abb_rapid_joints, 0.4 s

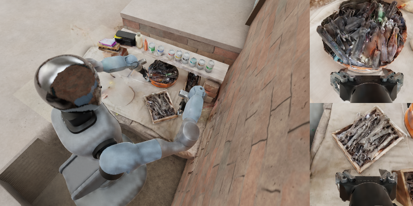R joints 12 77 -56 45 4 5 -73, 568 -16 95, -15 27 -95, 84 54 2, 87. L joints 17 -41 23 -58 -44 38 21, 615 417 25, 45 -14 -88, -36 -93 -4, 104. Camera 36 -417 1273, 31 41 -86, 79 -61 0
T_ROB_R: MoveAbsJ [12.2,77.2,-56.4,44.9,3.9,4.7,-72.8], vmax, fine, tool0;
T_ROB_R: g_MoveTo 87.1;
T_ROB_L: MoveAbsJ [17.2,-41.3,22.8,-57.7,-43.7,38.1,20.6], vmax, fine, tool0;
T_ROB_L: g_MoveTo 103.6;

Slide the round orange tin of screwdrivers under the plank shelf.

T_ROB_R: g_MoveTo 86.0;
T_ROB_L: MoveAbsJ [13.9,-42.1,27.0,-56.6,-47.7,36.7,18.4], vmax, fine, tool0;
